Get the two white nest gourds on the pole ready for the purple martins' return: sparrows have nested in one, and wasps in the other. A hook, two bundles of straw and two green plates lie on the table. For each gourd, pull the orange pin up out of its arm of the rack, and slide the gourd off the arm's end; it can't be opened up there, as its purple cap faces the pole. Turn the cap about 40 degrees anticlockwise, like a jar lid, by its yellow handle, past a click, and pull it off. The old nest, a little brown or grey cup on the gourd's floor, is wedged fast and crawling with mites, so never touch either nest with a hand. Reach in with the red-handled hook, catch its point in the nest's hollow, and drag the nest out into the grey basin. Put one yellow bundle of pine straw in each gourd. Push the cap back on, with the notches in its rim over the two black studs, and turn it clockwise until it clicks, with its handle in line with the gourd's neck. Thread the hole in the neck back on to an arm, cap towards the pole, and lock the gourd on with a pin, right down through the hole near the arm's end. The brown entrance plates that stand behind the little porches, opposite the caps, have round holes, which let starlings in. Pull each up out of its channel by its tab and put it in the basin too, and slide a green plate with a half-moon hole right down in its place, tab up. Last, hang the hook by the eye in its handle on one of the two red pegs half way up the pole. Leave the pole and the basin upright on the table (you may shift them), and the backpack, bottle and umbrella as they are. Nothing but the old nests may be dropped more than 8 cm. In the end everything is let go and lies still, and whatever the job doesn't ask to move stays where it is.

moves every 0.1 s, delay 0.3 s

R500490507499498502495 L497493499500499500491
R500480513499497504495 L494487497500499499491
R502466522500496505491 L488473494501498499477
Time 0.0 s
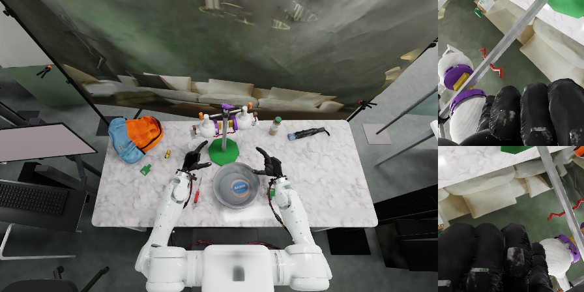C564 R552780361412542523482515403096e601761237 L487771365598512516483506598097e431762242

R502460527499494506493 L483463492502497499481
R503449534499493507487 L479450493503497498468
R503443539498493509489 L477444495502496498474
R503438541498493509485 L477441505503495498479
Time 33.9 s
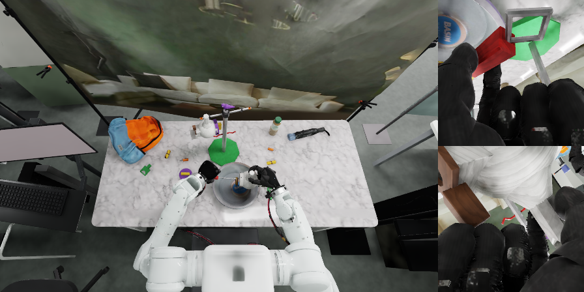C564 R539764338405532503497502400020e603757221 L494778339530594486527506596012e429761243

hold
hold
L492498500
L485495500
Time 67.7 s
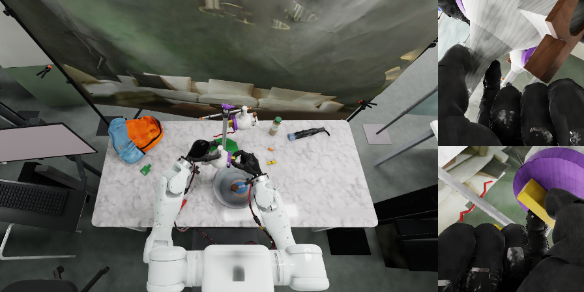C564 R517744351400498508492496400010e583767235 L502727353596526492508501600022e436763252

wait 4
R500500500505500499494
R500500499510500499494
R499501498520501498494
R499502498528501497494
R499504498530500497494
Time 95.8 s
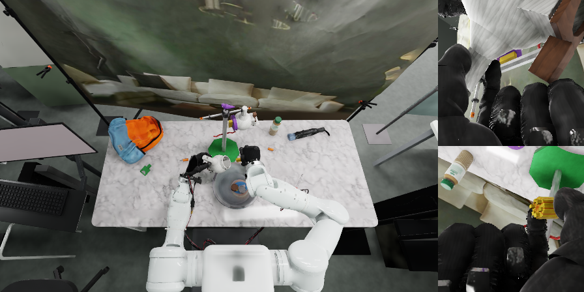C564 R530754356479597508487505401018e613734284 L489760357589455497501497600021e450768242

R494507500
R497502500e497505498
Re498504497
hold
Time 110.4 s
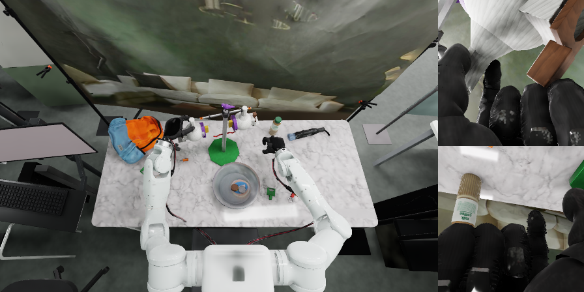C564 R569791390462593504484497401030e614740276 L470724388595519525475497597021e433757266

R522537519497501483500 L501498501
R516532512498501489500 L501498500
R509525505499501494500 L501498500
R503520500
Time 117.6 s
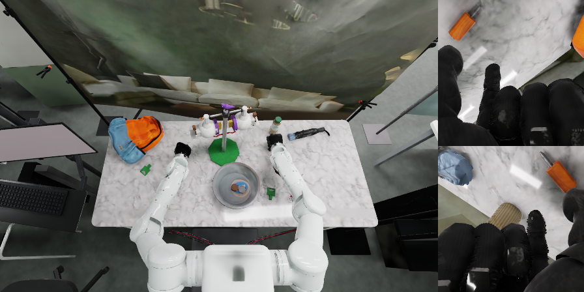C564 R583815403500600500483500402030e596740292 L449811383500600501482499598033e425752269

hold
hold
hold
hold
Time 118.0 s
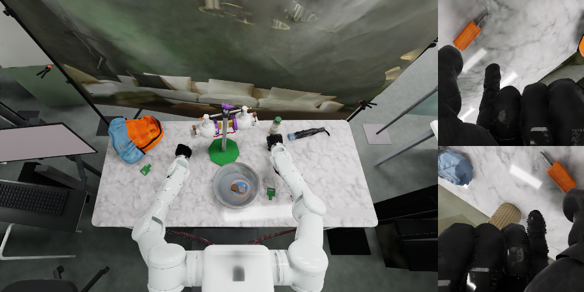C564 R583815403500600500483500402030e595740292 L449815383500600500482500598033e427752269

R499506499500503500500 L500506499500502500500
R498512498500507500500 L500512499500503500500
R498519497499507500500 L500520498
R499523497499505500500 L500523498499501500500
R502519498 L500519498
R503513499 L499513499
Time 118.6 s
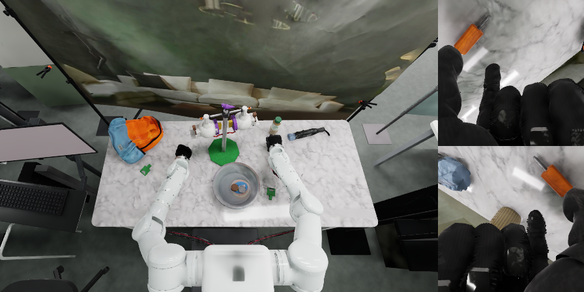C564 R582818403500600500477500403030e593741292 L449818383500600501484499599033e427753270

R503507501500501501484 L500509500500500500483
R502505501500501501484 L500508500500500500483
R502503500500501500480 L499505500500500500481
R501500500500500500486 L499502500499500500486
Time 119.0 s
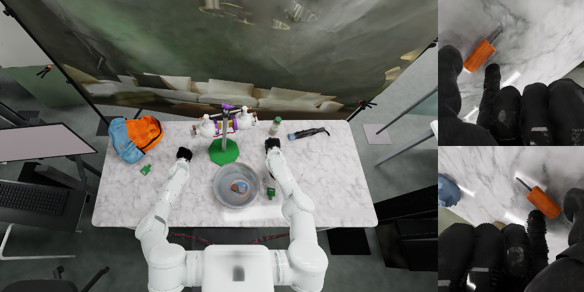C564 R582825402500600500475500403023e585742294 L449825383500600500485500599021e430753271

R501500500500500500492 L499501499499500500492
R501500500500500500492 L499501499500500500492
R502500500500500500492 L500501498500500500492
hold
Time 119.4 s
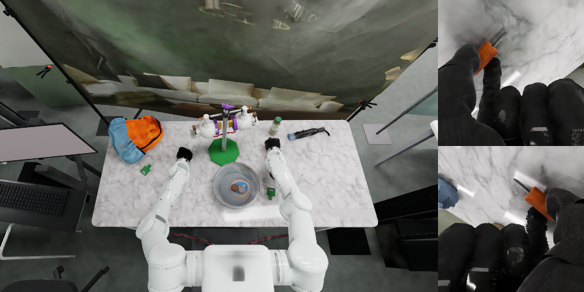C564 R582826402500600500474500403011e583742295 L449826383500600500485500599012e431754271

hold
L499501499
L499501499
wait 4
R500492500 L499492500
R500483500 L499485500
R494467502501499504492 L501468501501500497492
R488455502501498507492 L503457502502500494492
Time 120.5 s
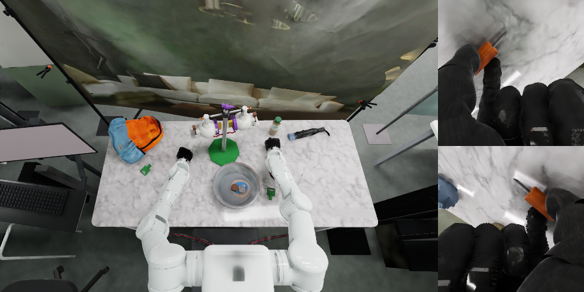C564 R582826402500600500474500403011e585742294 L449825383500600500485500599011e430753271

R483442504502496514492 L504443504504499487492
R477435504503494521492 L505435504505499481492
R477432505503494523492 L503431505507498479492
R478432504503495524492 L504432504507497478492
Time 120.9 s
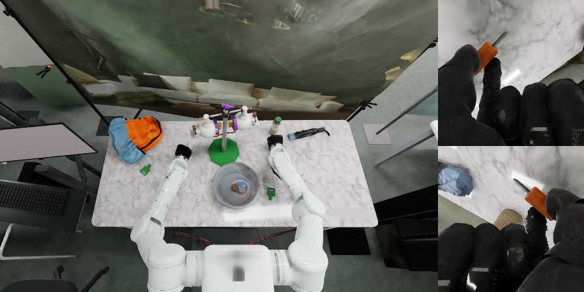C564 R580809402489599499476496403011e599740290 L451809382510599501484501599011e424752267

R478432504503495524492 L505433503507498478492
R479432504503495524492 L504432504507498478492
R479433505503495524492 L503432504507497477492
R480432505503495524492 L504433504507497477492
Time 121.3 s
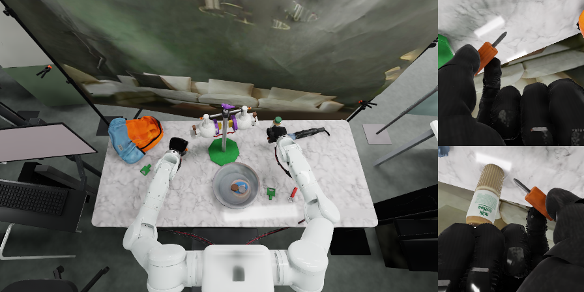C564 R571783403456590499485491401011e608736287 L453782384542590510481498598011e419750263

R481433504503495524492 L505433503507497477492
R480433504503495524492 L507433503507497477492
R478433504502495524492 L507433503507497477492
R478434504502495524492 L509432504507498476492e510503510
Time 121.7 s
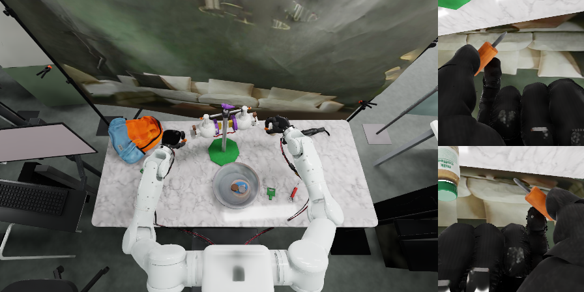C564 R563756404427568496496490401011e609734288 L456755385569570520476497597011e419751262

R479434504502495524492e482500513 L511430504507498476492e513503513
R479435504502495524492e480500515 L512431504507497477492
R480436504503495524492 L518434503507498477492
R481440503502495523492 L522437502508498477492
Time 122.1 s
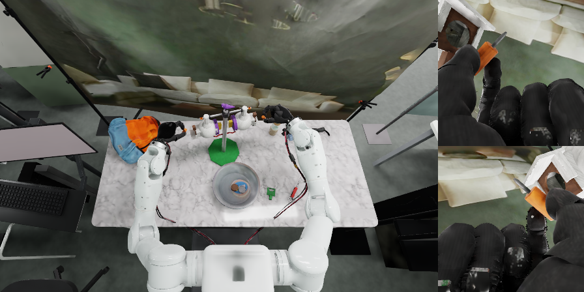C564 R554730405408539491507492401011e605732292 L459729386587541527471498596011e424753265

R479452501501496519492 L527450502507498480492
R479463501501497515492 L530461503505499484492
R478480499501498509492 L530480504503500490492
R477493498501499505492 L529492505502500495492
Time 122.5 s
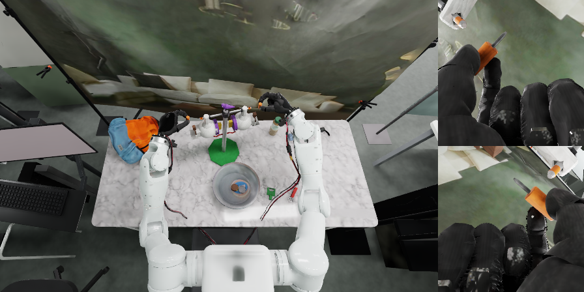C564 R547708406402511486514497401011e599732296 L466709387594513533467499594011e432755270

R479501496 L522500506
R482504496 L516501505
R489503497 L507500503
R494501498 L503499501
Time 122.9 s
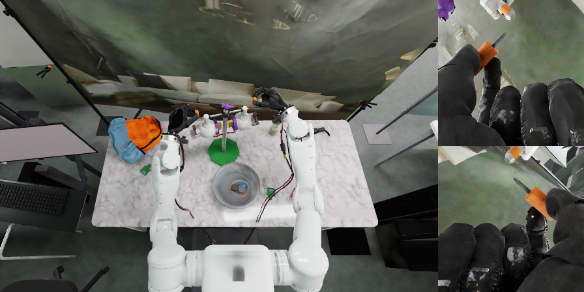C564 R539702406401499484516500401011e594733298 L478702389594500534466500594011e442757274

R497499499 L501498501
R497499499 L501498501
R497499499
R497499499
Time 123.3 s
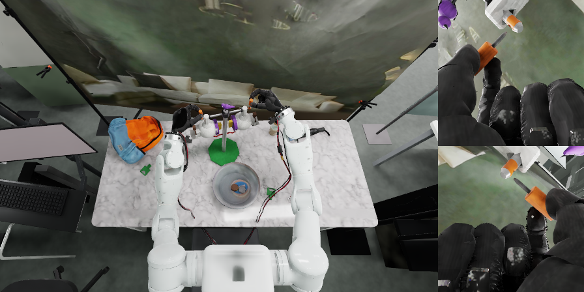C564 R537703405401499484516500401011e593734298 L480703390594500534466500594011e443757274

R497499499
R498499500
hold
hold
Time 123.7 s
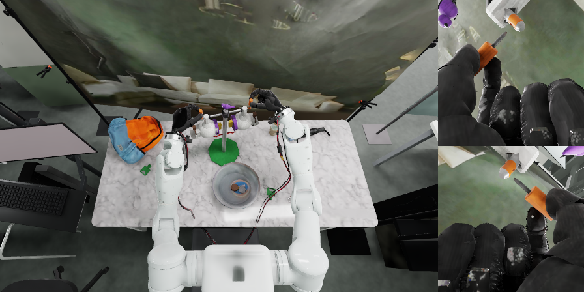C564 R536702405401499483517500401011e593734298 L480703390594500534466500594011e443757275

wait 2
R500501499 L499502500500500499492
R500502499 L499503500500500498492
R500505499 L499506499
R500507499 L499509499
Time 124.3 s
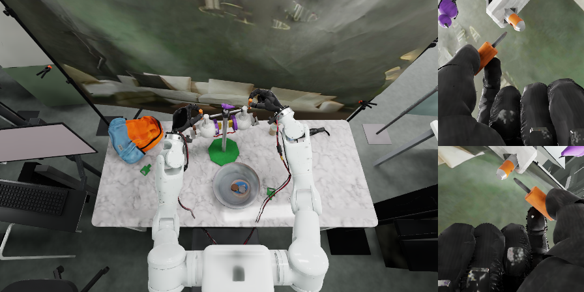C564 R536702405401499483517500401011e592734298 L480703390594500534466500594011e443757275

R500508499 L499510500
R500508500 L499510500
R500508500 L499507500
R500510500 L499507500
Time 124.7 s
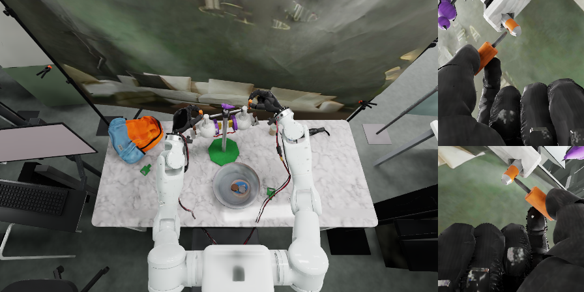C564 R536704405401499484516501401011e592735297 L480704390594498534466500594011e444758274

R500512500 L499508499
R499511500 L499510500
R500509500 L499510500
R500506500 L499506500
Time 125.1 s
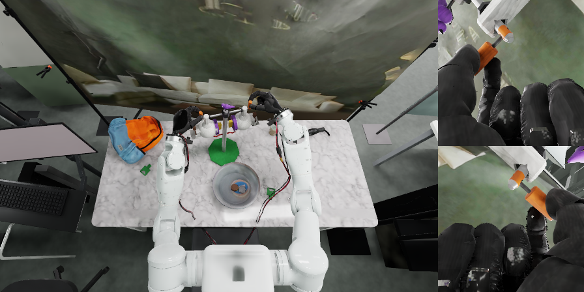C564 R536706405401499483517501401011e592736297 L480707390594498534466500594011e444758272

R500503500 L500504499
R500502500 L500501499
R500502500
R500502500
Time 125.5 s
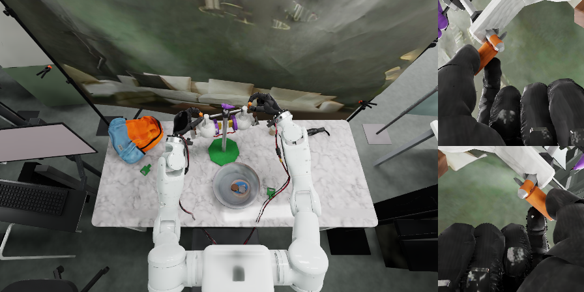C564 R536708405401499483517501401011e592736296 L480709390594498534466500594011e444759271

R500502500
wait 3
R500501500501500500522 L499501500500500500521
R500501500501500500522 L499501500500500500521
R500501501500500500512 L499501500500500500513
R500498500
R509496501 L491499497
R518496502 L483498494
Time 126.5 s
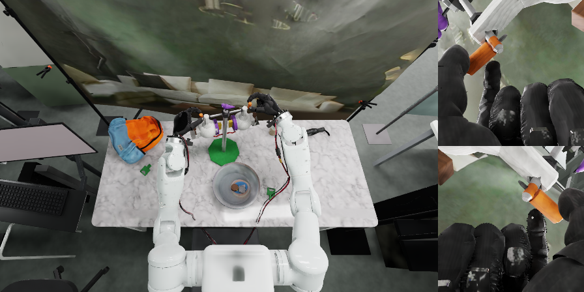C564 R536709405401499483517501401027e592736296 L480709390594498534466501594026e444759271

R528500505501501498500 L473501492500500502500
R533504507501500496500 L470505491499501504500
R528519507502498488500 L472522494497502511500
R522531507503497482500 L477536496496504517500
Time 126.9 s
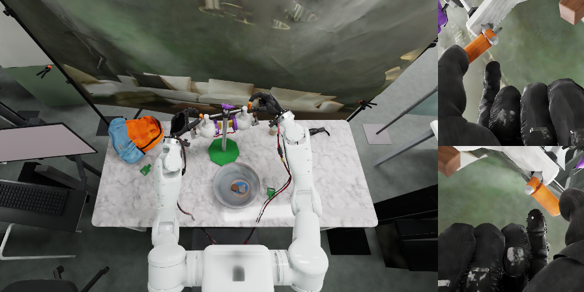C564 R540709405402500483517501402027e593735297 L475709388594498533467501594026e442759270

R515536506503497480500 L480541498495504517500
R514535506503497481500 L483538499495503516500
R510525504502497487500 L489528499497502512500
R508516503500499491500 L493520500498502508500
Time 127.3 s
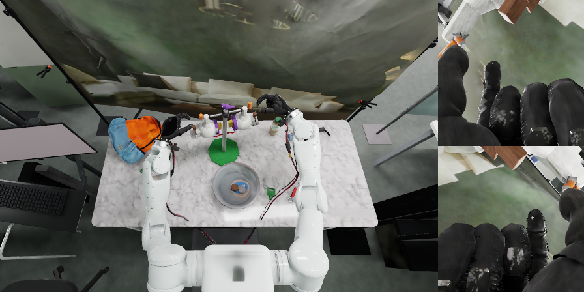C564 R549718407404519479521501402027e596729299 L466719385595515528472499596026e433757266

R503507501500499496500 L497510500498501504500
L498504500
hold
hold
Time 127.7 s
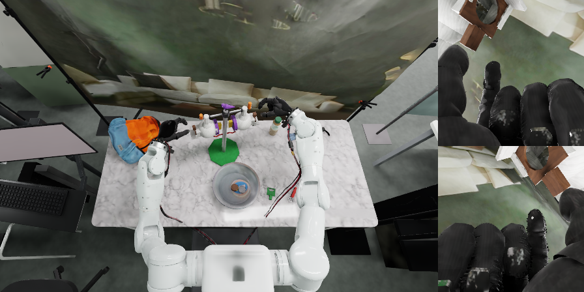C564 R553728409410536477525499403027e596724302 L462729385592530524475499597026e427755264

hold
R494502499500500501500 L506502502501500499500
R490505498500500503500 L512504503
R483507496 L518507504501501498500
R481508495 L521508505
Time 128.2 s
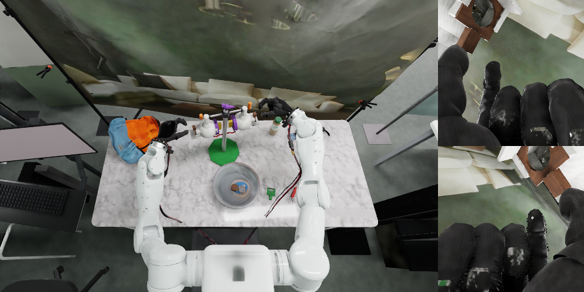C564 R553728409410536477525499403027e596724302 L461729385592530524474500597026e427755264

R483506495 L518506504
R488505496 L513503503
R494502498500500501472 L506500503500500499472
R498500500500500501472 L503500502500500499472
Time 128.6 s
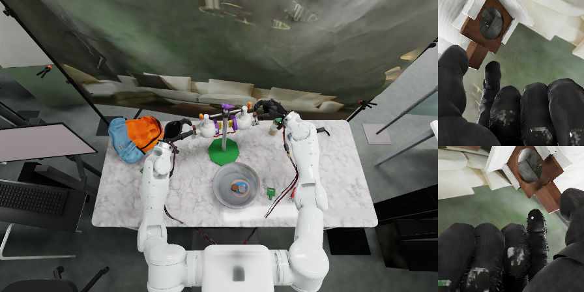C564 R546731407409534477525500403027e595728300 L468732387593529524475499597026e430756264

R500500500500500500491 L500499501500500500491
R500500500500500500491 L500500501500500500491
R500500500500500500491 L501499501500500500491
hold
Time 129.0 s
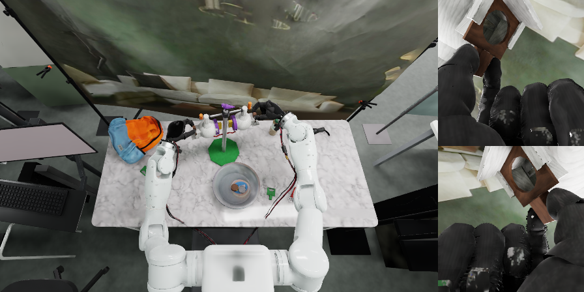C564 R544732407409534476525500403012e595729300 L470733387593528524475499597012e431757265

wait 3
R500492500
R500484500
R500473500
R500466500
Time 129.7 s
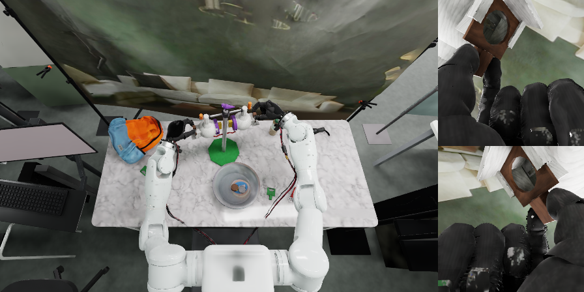C564 R544732407409534476525499403012e595729300 L470732388593528524475499597012e431757265

R501469497
R503476494502500498492
R505491483502500495492
R506502474503499494492
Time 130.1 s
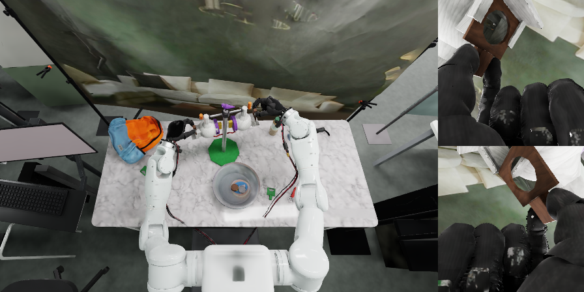C564 R543723406409533476525499403012e596728300 L471732388593528524475499597012e431757265

R507520461503498490492
R507529453504497487492
R502539450505496486492
R497545452505497486492
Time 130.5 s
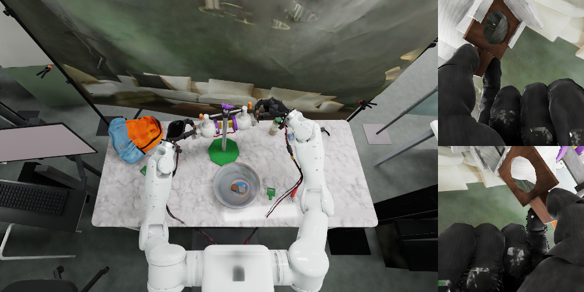C564 R546721396413543476526501404012e604731292 L471732388593528524475499597012e431757265

R491551455505497485492
R487553458504496485492
R483555461504496486492
R482556464504496486492
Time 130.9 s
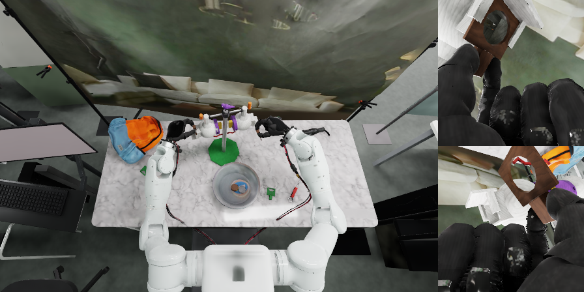C564 R547736380423560478530503405012e614738279 L471732388593528524475499597012e431757265

R480557464503496486492
R479557466504496486492
R478557466504496486492
R479558466503497487492
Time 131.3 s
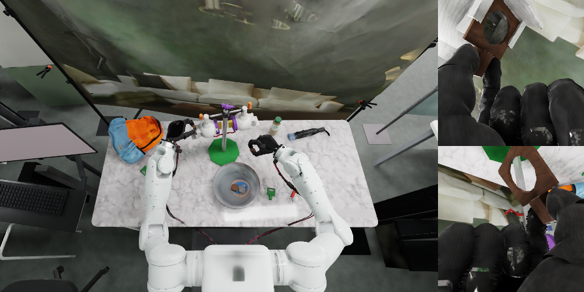C564 R540761364441578480535502406012e618742267 L471732388593528524475499597012e431757265

R480558469502497488492e491515485
R481559471502496490492e487517487
R486554479501498494492
R493553486500499496492
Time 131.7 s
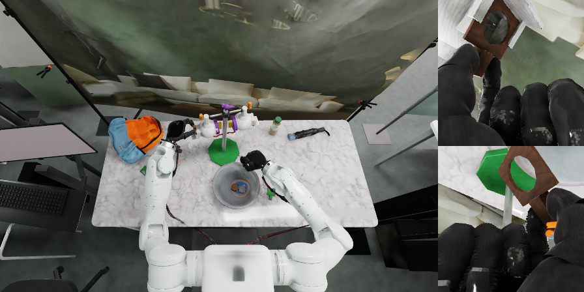C564 R533785352460590484539501408012e617746261 L471732388593528524475499597012e431757265

R497545493
R500539497
R501528499
R501520499
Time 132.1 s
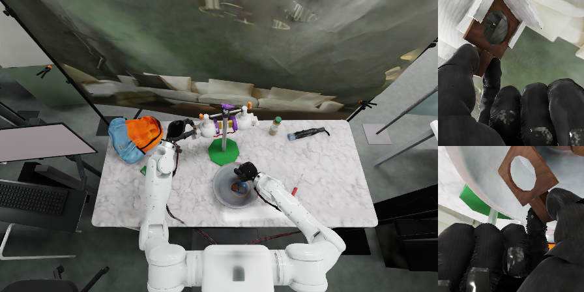C564 R529802347465593486541501409012e613751258 L471732388593528524475499597012e431757265

R500510499499500500522
R500504499499500500522
R500500500500500500514
hold
